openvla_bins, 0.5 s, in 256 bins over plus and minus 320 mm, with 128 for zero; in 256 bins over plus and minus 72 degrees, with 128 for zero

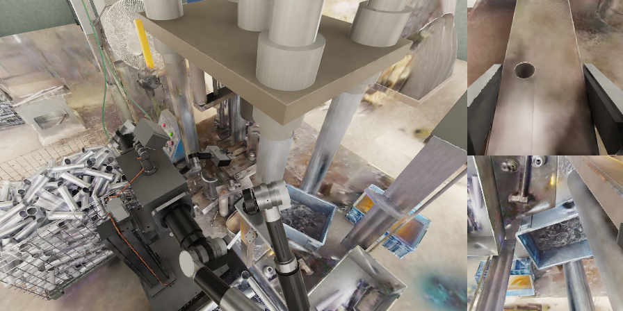R 97 247 716, 22 52 82, -62 -58 53, 82. L -9 -3 1406, 71 -2 70, 57 60 -56, 38. Camera 1238, 0 -69 -73

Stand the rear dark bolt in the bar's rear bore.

128 128 128 128 128 128 254 128 128 129 128 127 128 160
